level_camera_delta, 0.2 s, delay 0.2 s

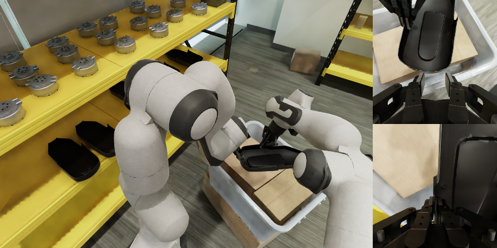R 378 927 757, -34 94 -7, 9 -5 -100, 5. L 231 848 641, 48 87 8, 24 -4 -97, 34. Camera 959, 0 72 70, 100 1 0

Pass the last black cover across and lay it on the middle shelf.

R502500499500500500495 L529504480504511499501
